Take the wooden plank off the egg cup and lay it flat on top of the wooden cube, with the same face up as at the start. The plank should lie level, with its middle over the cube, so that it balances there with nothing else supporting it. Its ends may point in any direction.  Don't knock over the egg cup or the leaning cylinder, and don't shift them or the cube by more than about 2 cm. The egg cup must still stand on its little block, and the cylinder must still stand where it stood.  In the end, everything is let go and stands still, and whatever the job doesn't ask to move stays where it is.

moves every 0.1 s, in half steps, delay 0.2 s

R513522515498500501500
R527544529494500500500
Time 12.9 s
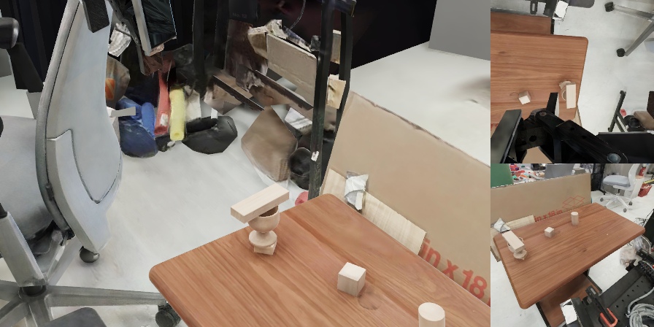C533 R470567404502597526434482573088e398493290

R541564545492500501500
R537556540492500501500
R543558547492500501500
R549556551491500499500
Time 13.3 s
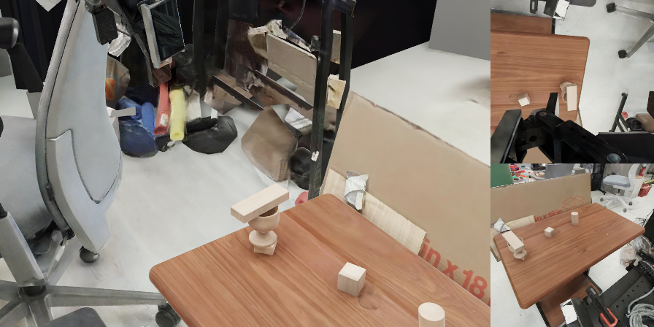C533 R472573406501597524434483573088e401491294

R553560558491500499500
R544546549493500498500
R545550552492500501500
R548552556491502499500
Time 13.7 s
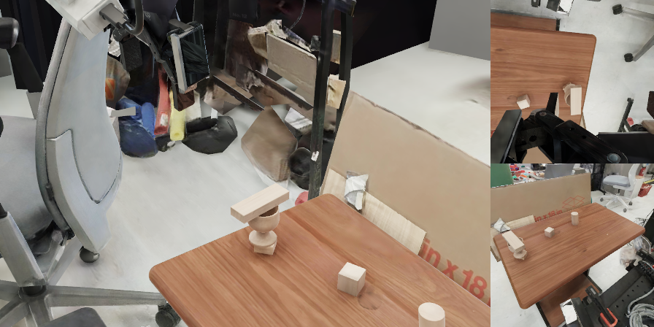C533 R477582411501598520433486573088e409488303

R552560561491502499500
R542548551494502500500
R544552555494502500500
R548554556492502501500
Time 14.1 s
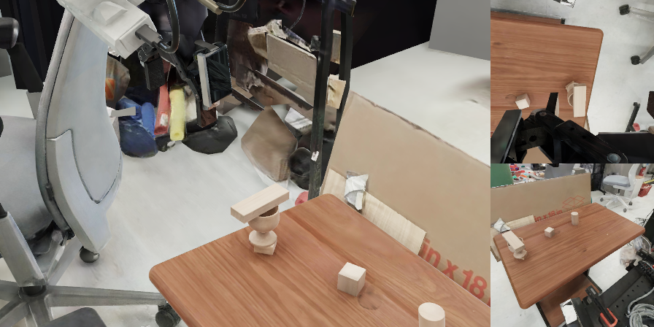C533 R482591417501599516433489573088e418487312

R553560563491502499500
R543548553494502500500
R546554556494502500500
R549556557494502500500
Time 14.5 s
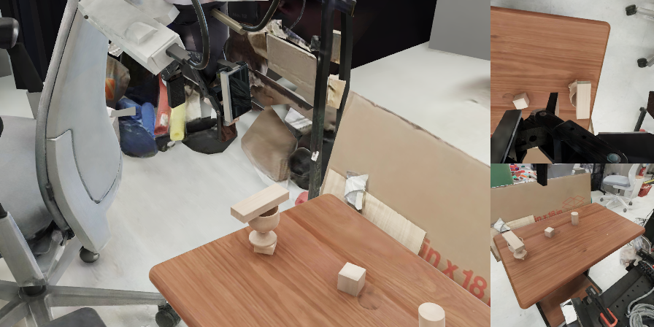C533 R487599423501599512432492573088e427489321

R553562563492502501500
R543550553
R544554557494502500500
R548558560494502500500
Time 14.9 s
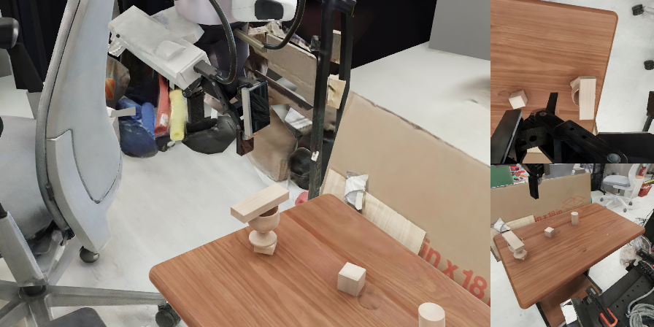C533 R492608428500600508432494573088e437492330

R550560561494502500500
R543552553
R540548550494502500500
R536540545493502498500
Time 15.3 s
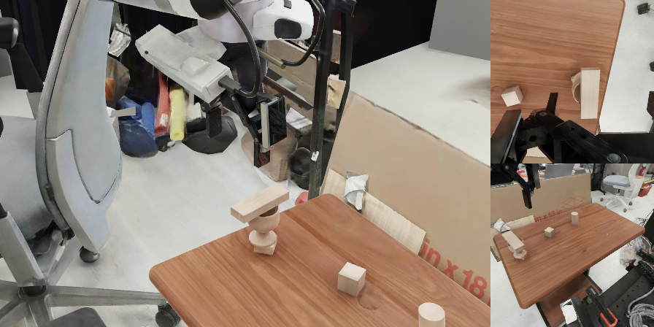C533 R498616434500600505432496573088e446497337

R532534540495502497500
R529528535493502498500
R524522528493502498500
R523518524493502498500
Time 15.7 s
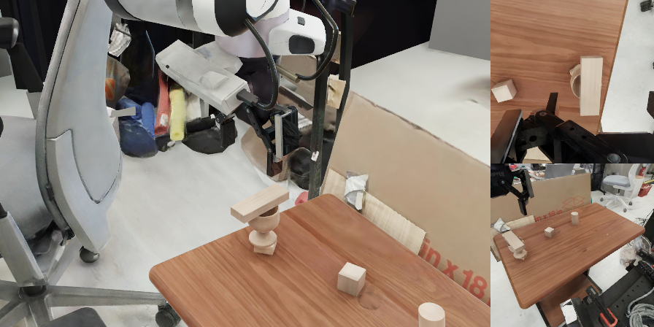C533 R502623439499600504432497573088e452502343

R519514519493502498500
R518512517493502498500
R518512515493502498500
R518512515493502498500
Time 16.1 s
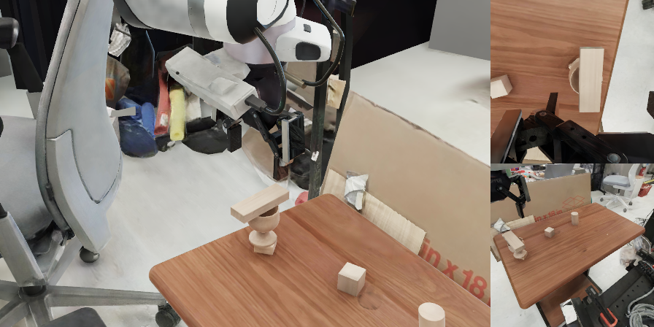C533 R504626442499600503432497573088e454505347

R515508512494502500500
R511504509494502500500
R508500506495502497500
R508498504
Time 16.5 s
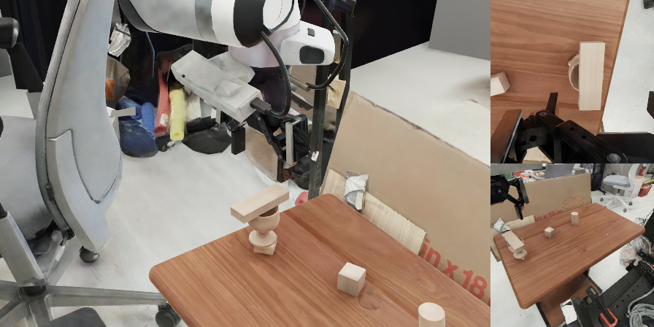C533 R505628444499600502432498573088e456507348

R507496502
R507496502
R505498503
R503500503
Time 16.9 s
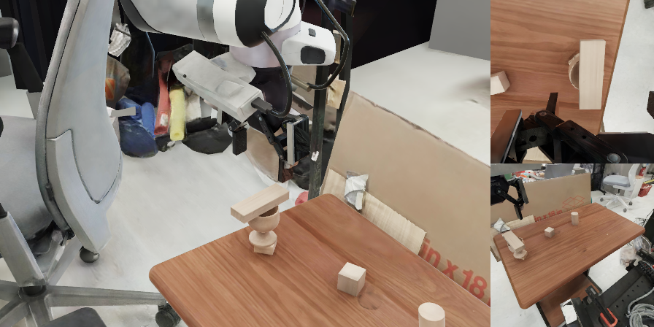C533 R505628444500600502432499573088e456507349

hold
hold
hold
hold
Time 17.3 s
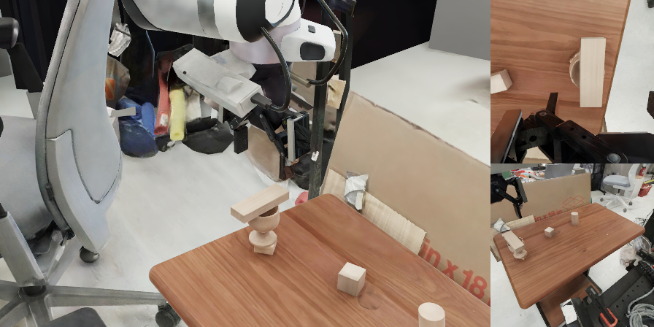C533 R506628444500600500433500574088e456508350

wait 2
R498518494
R495536491
R494548487
R494550487
R495544491
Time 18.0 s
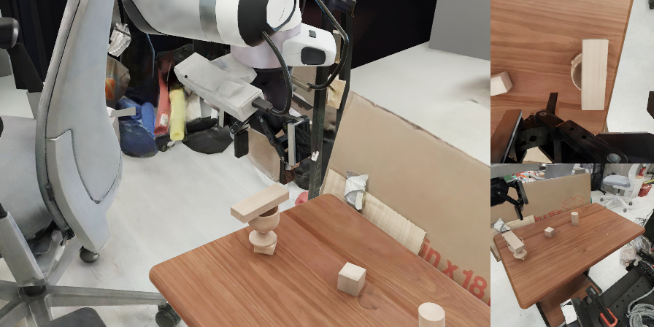C533 R506630444500600499433501574088e457509350

R496534495
R496526499
R496522501
R496522501
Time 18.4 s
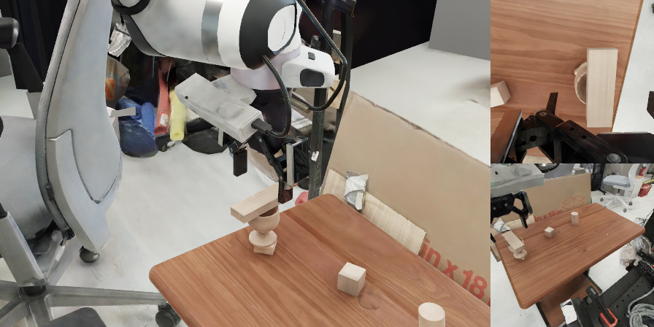C533 R505636442499600498433501574088e458511352

R498520501
R498518501
R498518501
R498512501
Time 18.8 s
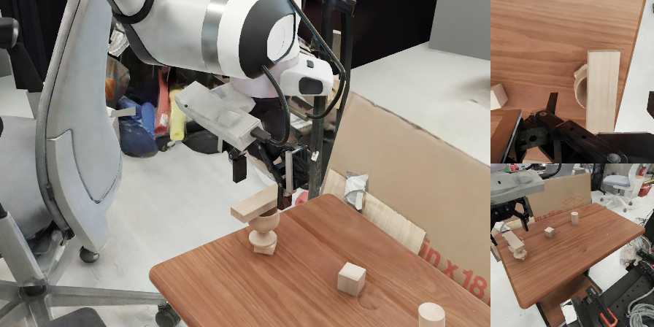C533 R505639442499600498433501574088e459512353

R498510501
R499506503
R499504503
R499504503
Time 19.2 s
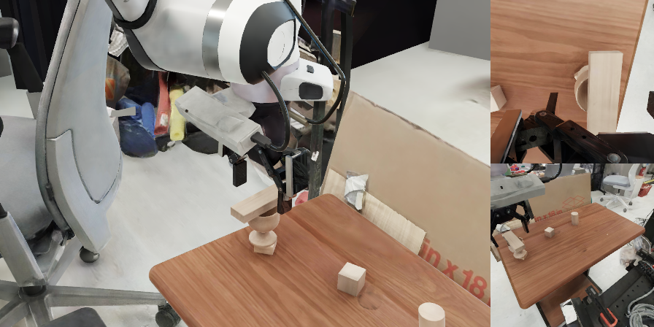C533 R505640442499600498433501574088e459512353

R499504503
R497502499
R497502497
R497498497
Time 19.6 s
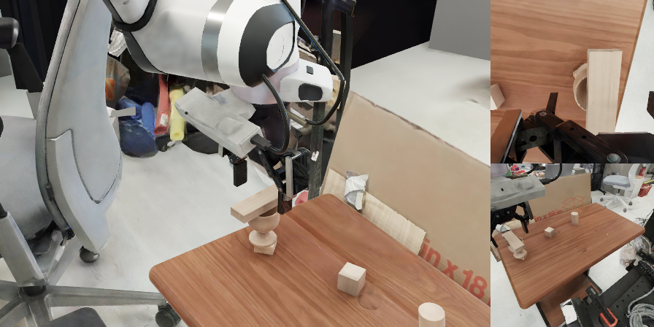C533 R505641443500600499433500574088e459512353

R499496496
R499494496
R499492496
R499492496
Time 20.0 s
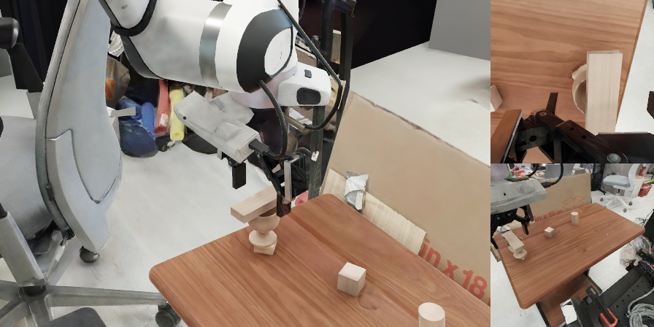C533 R505642443500600500433500574088e459512353

R499494496
R499496498
hold
hold
hold
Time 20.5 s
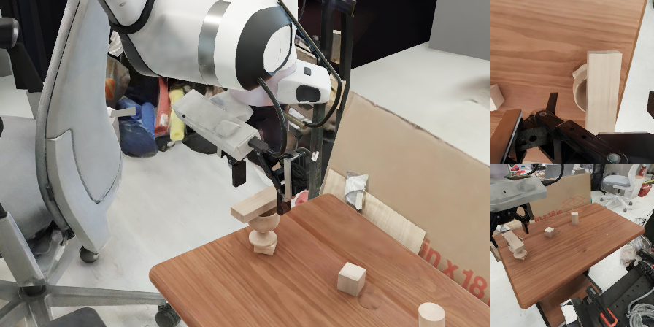C533 R505641442501600500433500574088e459512353

hold
R500500500499500503460
R500500500499500503460
R500500500499500503460
R500500500499500503460
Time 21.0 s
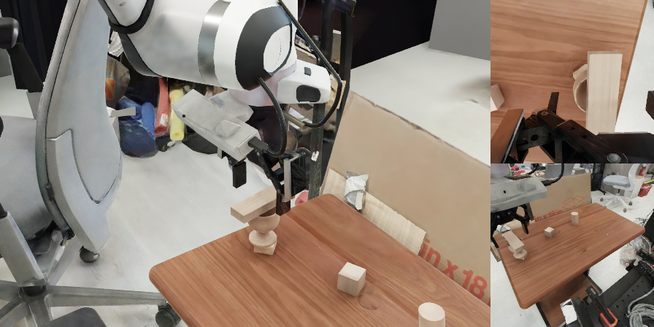C533 R505641442501600500433500574082e459512353

R500500500499500503460
R500500500499500503460
R500500500499500503460
R501500502501500502461
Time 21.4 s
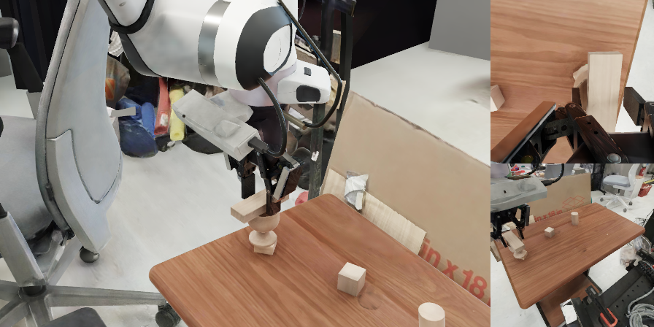C533 R505641442500600500433500574044e459512353

R501500504501500502470
R501500504501500502471
R501500504500500500471
hold
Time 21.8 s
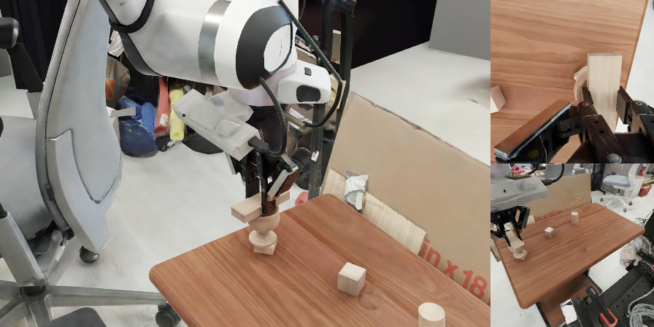C533 R505641442500600500433500574029e459512353

hold
R499504503
R499504503
R499492503
R499480503
R513462496
R527448487
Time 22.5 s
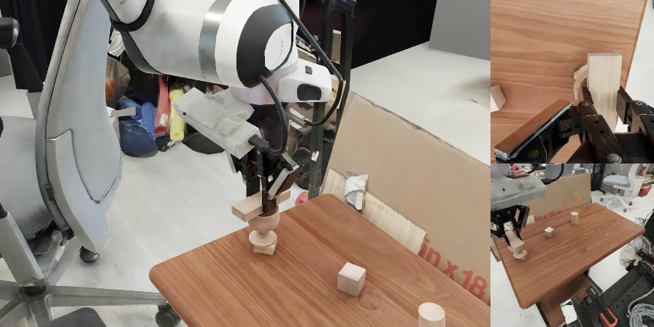C533 R505640442500600500433500574029e459512352

R550454473
R568466458
R566482457
R569498454
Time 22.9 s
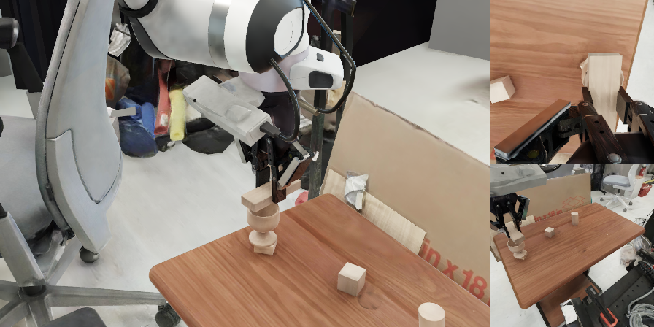C533 R510635441500600499433501575029e459511351

R562508458
R557512464
R539512478
R533514485
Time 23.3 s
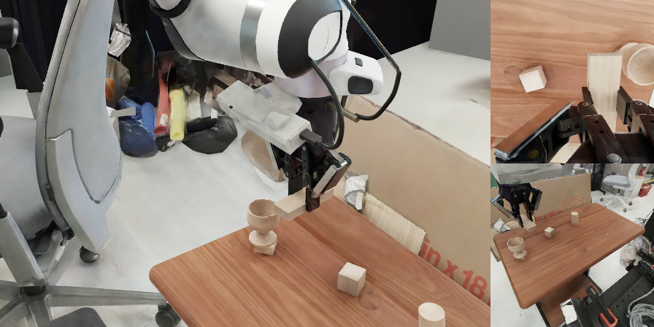C533 R521635434500600499434501575029e462511348

R528516489
R528516489
R528516489
R524514490
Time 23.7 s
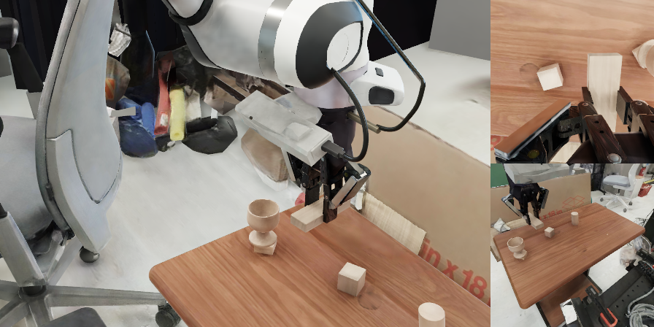C533 R526636430500600499433501575029e464512348

R523512492
R521512495
R522510497
R522512497
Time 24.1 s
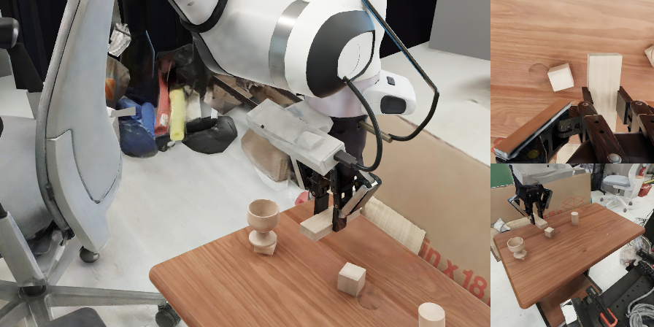C533 R529638428500600498433501575029e465513347

R516510499
R513508502
R510506505
R509504508
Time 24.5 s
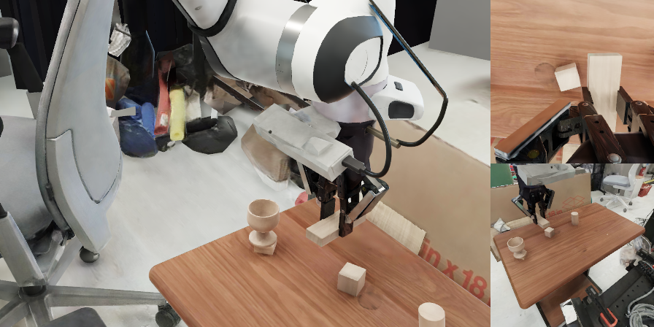C533 R530639426499600498433501575029e466513347

R509504508
R506504506
R506504506
R506504504
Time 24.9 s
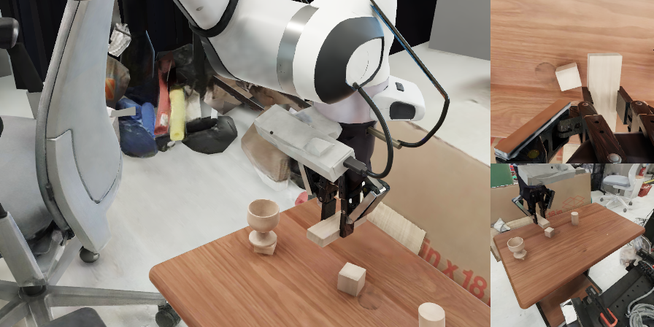C533 R531639427499600498433501574029e466513347

R505502503
hold
hold
hold
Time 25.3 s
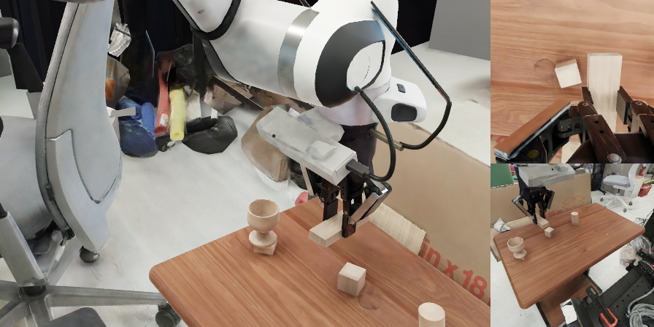C533 R531640427500600499433500574029e467514347

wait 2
R510514480
R520524464
R519526462
R515536463
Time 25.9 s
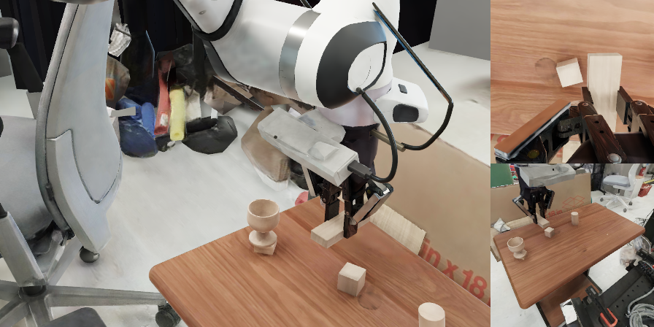C533 R532640426500600500433500574029e467514347

R505538471
R501538478
R498534482
R497526484
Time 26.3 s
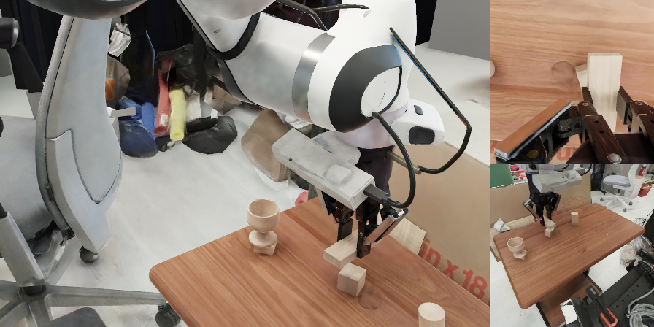C533 R536645422500600500433500574029e469516347

R496520489
R495518491
R493518492
R493516492
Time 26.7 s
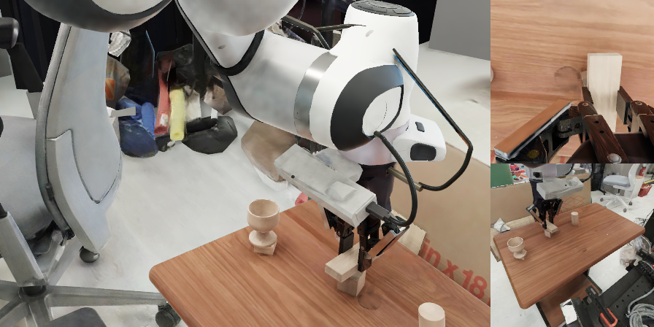C533 R537649421500600500433500574029e471517347

R495516491
R495516491
R496512493
R496508493
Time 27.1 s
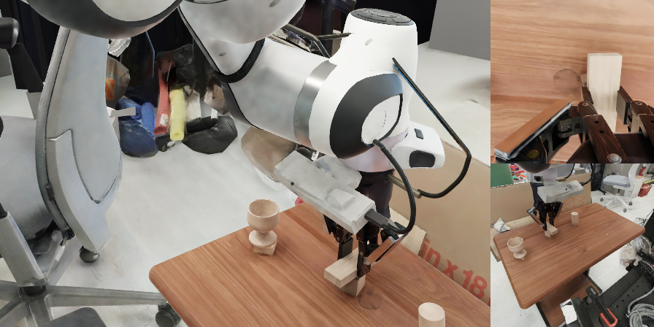C533 R537651420500600500433500574029e471518348

R496504493
R496504493
R496504493
R496504493
R496504493
R496504493
R496504493
R496504493
R496504493
R496504493
R496504493
R496504493500500500540
R496504493500500500540
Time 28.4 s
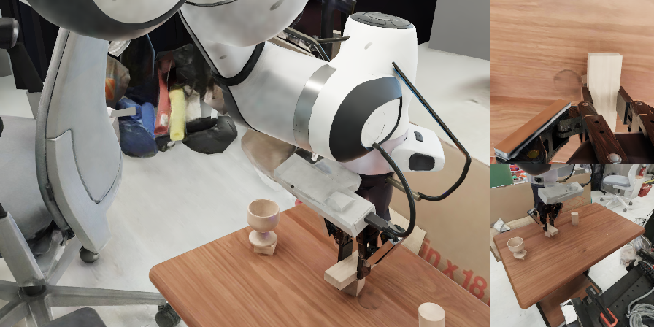C533 R537652420500600500433500574029e472519348

R496504493498500501540
R496502495498500501540
R500496500500500500540
R503494501499500498534
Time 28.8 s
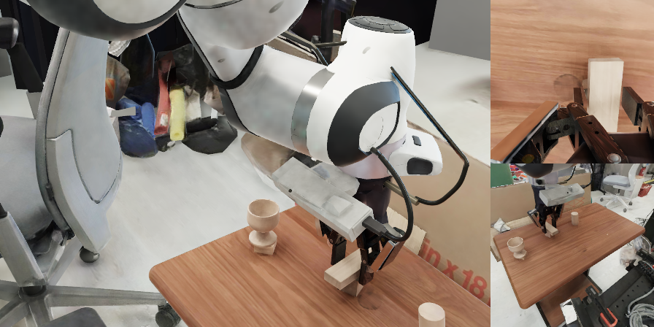C533 R536653420499600500433500574050e472519348

R503494501499500498525
R503494501500500500516
R500494500500500500508
R500494500
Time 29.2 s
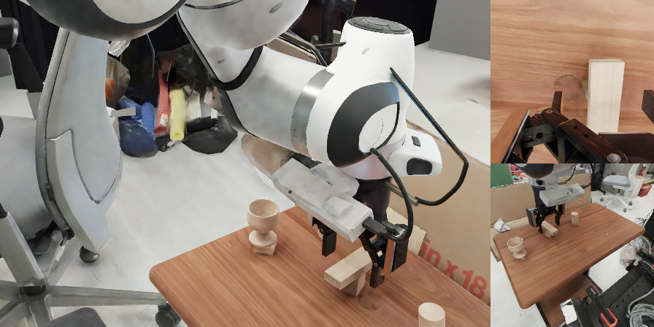C533 R536653419500600500433500574085e472519348

R500494500
R500496500
R500496500
hold
hold
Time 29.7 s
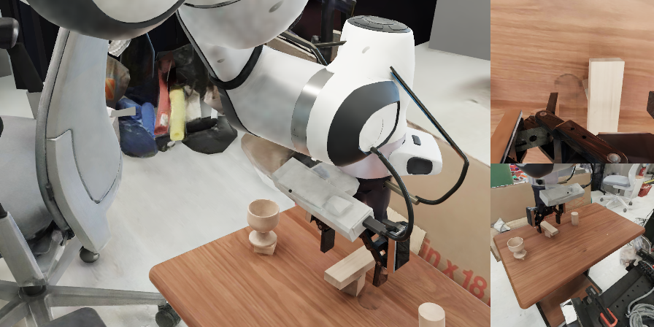C533 R536653420500600500433500574088e471518348

hold
R497470499
R497440499
R497396499
R492362496
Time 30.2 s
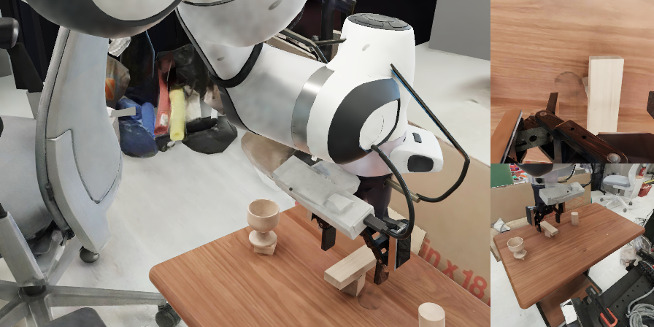C533 R537651420500600500433500574088e471517347

R490390495
R485430494
R484476495500500506500
R482504496500500506500
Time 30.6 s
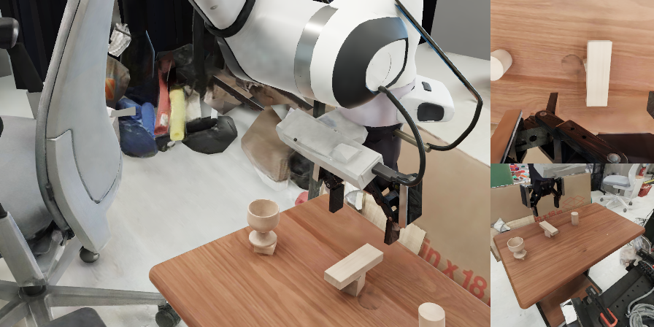C533 R538634420503600500433502574088e466511344

R482514496501500508500
R484512497500500506500
R489506499
R494502502
